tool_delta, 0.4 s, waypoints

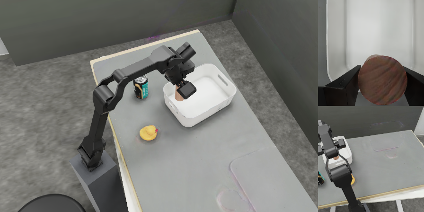R 91 1060 822, 29 94 18, 55 -1 -83, 40. Camera 1217, 0 83 56, 100 0 0

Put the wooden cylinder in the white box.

R484499567500500500489
